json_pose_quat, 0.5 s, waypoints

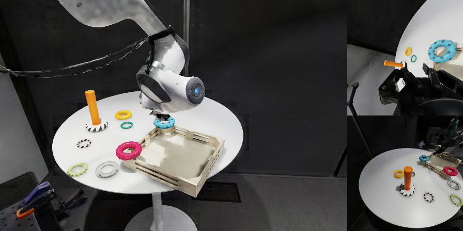R 613 120 170, 16 86 -49, 33 -51 -79, 55. Camera 184 -484 528, 61 64 -48, 72 -69 -1
{"arm": {"position": [0.613, 0.120, 0.170], "rotation": [0.483, -0.855, -0.108, -0.154], "gripper": 0.055}}

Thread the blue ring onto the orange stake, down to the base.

{"arm": {"position": [0.657, 0.065, 0.150], "rotation": [0.544, -0.818, 0.069, -0.177], "gripper": 0.054}}
